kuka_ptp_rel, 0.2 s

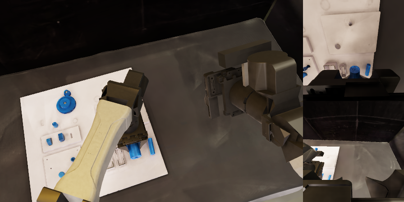R joints 0 72 71 -41 0 0, 339 -252 223, 75 0 -66, -1 -100 0, 74. L joints -36 138 127 -78 -1 -32, 340 -20 52, 3 1 -100, -6 -100 -2, 29. Camera 139 -5 766, 41 -14 -90, -33 -94 0

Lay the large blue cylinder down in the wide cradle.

L: PTP_REL {A1 3.07, A2 -2.96, A3 -3.88, A4 -0.08, A5 0.65, A6 2.54}
L: GRIP(0.0)
